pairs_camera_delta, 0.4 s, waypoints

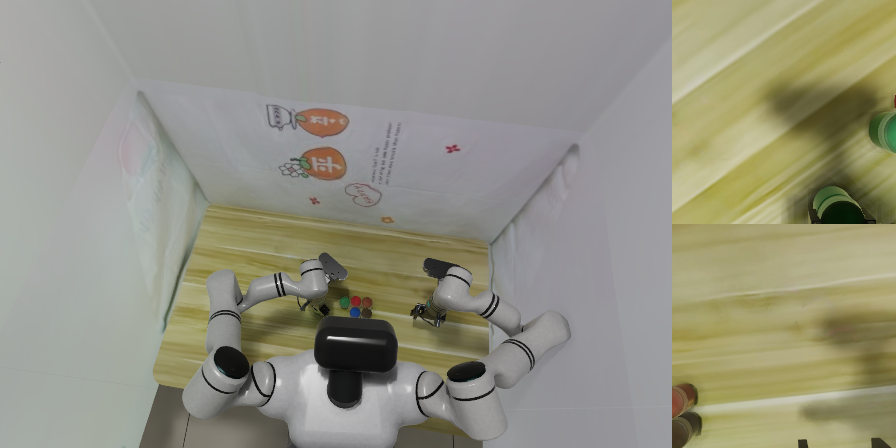R 264 275 1164, 0 44 90, 97 21 -10, 56. L -58 264 1258, -1 43 90, 73 62 -29, 35. Camera 1280, 0 -43 -90

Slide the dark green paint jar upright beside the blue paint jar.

R: position x=+0 y=+0 z=+0 rotation rx=+0.0 ry=+0.1 rz=+0.0 grip=+1 | L: position x=+55 y=+24 z=-12 rotation rx=-0.1 ry=+2.2 rz=+4.1 grip=-7
